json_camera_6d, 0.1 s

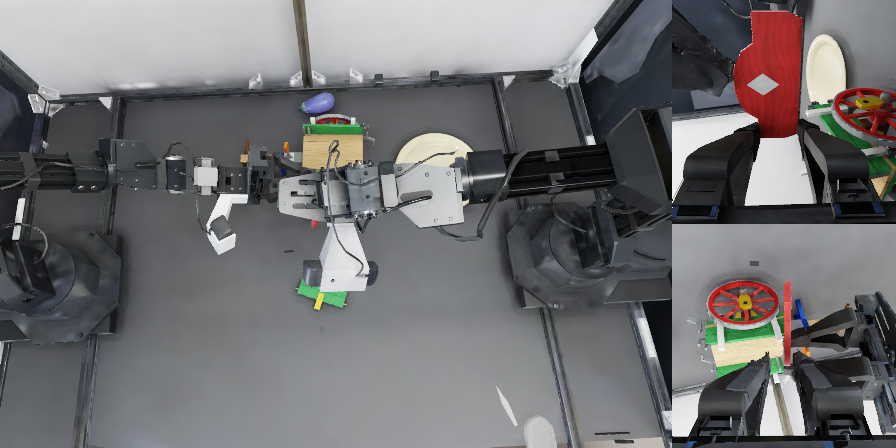R -23 -42 639, -24 -2 97, -97 -1 -24, 17. L -47 -73 689, 97 2 25, -24 34 91, 29. Camera 810, -1 -31 -95
{"right": {"position": [-0.023, -0.042, 0.639], "rotation": [-0.013, 1.000, 0.022, -0.970, -0.008, -0.245], "gripper": 0.017}, "left": {"position": [-0.047, -0.073, 0.689], "rotation": [0.068, 0.942, -0.329, -0.244, 0.336, 0.910], "gripper": 0.029}}

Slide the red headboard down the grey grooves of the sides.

{"right": {"position": [-0.024, -0.042, 0.652], "rotation": [-0.015, 1.000, 0.019, -0.973, -0.010, -0.229], "gripper": 0.018}, "left": {"position": [-0.047, -0.073, 0.689], "rotation": [0.068, 0.942, -0.329, -0.244, 0.335, 0.910], "gripper": 0.000}}
